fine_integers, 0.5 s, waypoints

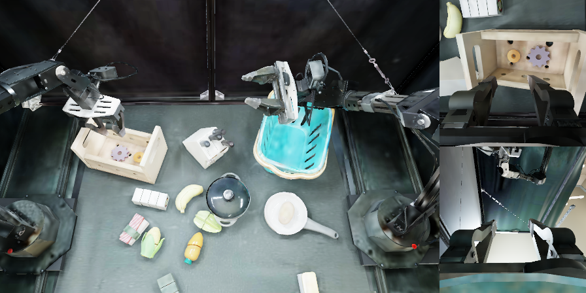R 259 -83 295, -16 89 42, -98 -11 -14, 48. L 224 256 156, -10 -28 -96, 26 92 -30, 43. Camera -160 -5 850, 44 -2 -90, -1 -100 1
25873,-8308,29528,-10227,7276,13976,4783,22446,25557,15593,-4233,-30201,4532,4348

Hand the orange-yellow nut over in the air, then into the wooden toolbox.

25863,-8315,29550,-10225,7262,13980,4794,22746,25510,16054,-4131,-30315,4671,4357
